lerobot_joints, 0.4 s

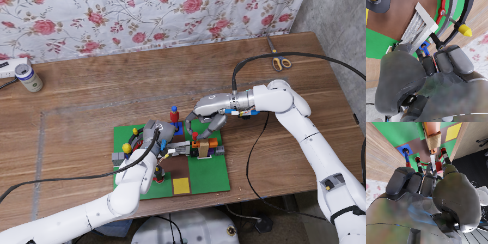R joints -25 -38 -27 -77 -2 45 56, 481 -66 193, -38 37 -85, -75 -66 5, 14, tips -64 -153 223, -62 -176 225, -24 -140 128, -9 -151 127, 10 -155 115. L joints 12 51 81 -131 44 47 -29, 488 16 118, 0 1 -100, 100 -7 0, 11, tips -62 162 204, -62 182 206, -31 151 116, -11 156 108, 6 158 101. Camera 112 38 1037, 45 -8 -89, -17 -98 0
{"right_j1.pos": -25.3, "right_j2.pos": -38.0, "right_j3.pos": -26.9, "right_j4.pos": -77.5, "right_j5.pos": -1.7, "right_j6.pos": 44.7, "right_j7.pos": 56.4, "right_grip.pos": 15, "right_thumb_x.pos": -64.3, "right_thumb_y.pos": -152.5, "right_thumb_z.pos": 222.7, "right_index_x.pos": -61.6, "right_index_y.pos": -176.1, "right_index_z.pos": 225.0, "right_middle_x.pos": -23.8, "right_middle_y.pos": -140.1, "right_middle_z.pos": 127.6, "right_ring_x.pos": -8.9, "right_ring_y.pos": -151.2, "right_ring_z.pos": 126.9, "right_little_x.pos": 10.0, "right_little_y.pos": -154.8, "right_little_z.pos": 115.2, "left_j1.pos": 11.8, "left_j2.pos": 50.8, "left_j3.pos": 80.5, "left_j4.pos": -130.8, "left_j5.pos": 43.9, "left_j6.pos": 47.3, "left_j7.pos": -29.4, "left_grip.pos": 11, "left_thumb_x.pos": -62.2, "left_thumb_y.pos": 162.4, "left_thumb_z.pos": 204.3, "left_index_x.pos": -62.3, "left_index_y.pos": 182.3, "left_index_z.pos": 205.6, "left_middle_x.pos": -30.5, "left_middle_y.pos": 151.2, "left_middle_z.pos": 115.5, "left_ring_x.pos": -10.7, "left_ring_y.pos": 155.9, "left_ring_z.pos": 108.2, "left_little_x.pos": 5.9, "left_little_y.pos": 158.2, "left_little_z.pos": 101.2}

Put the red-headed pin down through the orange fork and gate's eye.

{"right_j1.pos": -25.2, "right_j2.pos": -37.5, "right_j3.pos": -27.3, "right_j4.pos": -76.2, "right_j5.pos": -2.3, "right_j6.pos": 45.5, "right_j7.pos": 55.9, "right_grip.pos": 0, "right_thumb_x.pos": -64.3, "right_thumb_y.pos": -152.5, "right_thumb_z.pos": 222.7, "right_index_x.pos": -61.6, "right_index_y.pos": -176.0, "right_index_z.pos": 225.0, "right_middle_x.pos": -23.8, "right_middle_y.pos": -140.1, "right_middle_z.pos": 127.6, "right_ring_x.pos": -8.9, "right_ring_y.pos": -151.2, "right_ring_z.pos": 126.9, "right_little_x.pos": 10.0, "right_little_y.pos": -154.8, "right_little_z.pos": 115.2, "left_j1.pos": 11.8, "left_j2.pos": 50.8, "left_j3.pos": 80.5, "left_j4.pos": -130.8, "left_j5.pos": 43.9, "left_j6.pos": 47.3, "left_j7.pos": -29.4, "left_grip.pos": 0, "left_thumb_x.pos": -62.4, "left_thumb_y.pos": 161.9, "left_thumb_z.pos": 204.6, "left_index_x.pos": -62.2, "left_index_y.pos": 182.0, "left_index_z.pos": 205.5, "left_middle_x.pos": -30.5, "left_middle_y.pos": 151.2, "left_middle_z.pos": 115.5, "left_ring_x.pos": -10.8, "left_ring_y.pos": 155.9, "left_ring_z.pos": 108.1, "left_little_x.pos": 5.9, "left_little_y.pos": 158.3, "left_little_z.pos": 101.1}
